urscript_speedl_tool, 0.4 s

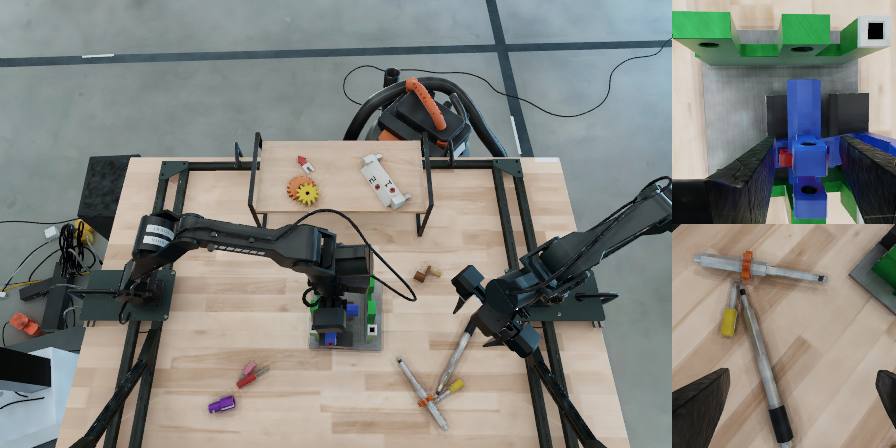R 255 879 188, -42 87 -26, -63 -7 77, 79. L -12 915 252, 24 96 -14, -4 -14 -99, 35. Camera 1042, -2 90 43, 100 2 0

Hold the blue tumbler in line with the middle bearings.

speedl(in_tool([-0.022, -0.028, -0.008, 0.06, -0.04, 0.08]), a=5) # right
rq_move(2) # right
speedl(in_tool([0.000, 0.000, 0.000, 0.00, 0.00, 0.00]), a=5) # left
rq_move(144) # left
